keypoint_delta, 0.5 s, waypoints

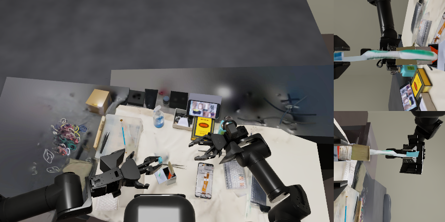R 118 996 336, -94 0 -33, -33 1 94, 51. L -24 877 254, 87 26 42, -44 3 90, 16. Camera 1179, 1 89 47, 100 -1 0

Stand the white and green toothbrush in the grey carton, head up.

R499500500500500503502500495 L529524518511490484497492512
